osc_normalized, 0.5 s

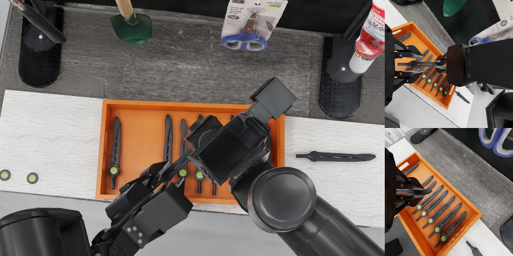R 451 -23 96, 18 20 -96, -64 -72 -27, 13. L 387 27 117, 65 -34 -68, -65 -72 -27, 29. Camera 298 -21 950, 21 2 -98, 9 -100 0

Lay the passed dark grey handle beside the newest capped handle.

[-0.002, 0.002, -0.003, 0.004, 0.002, -0.004, 0.99, 0.122, -0.081, -0.100, 0.000, 0.000, 0.000, 0.43]
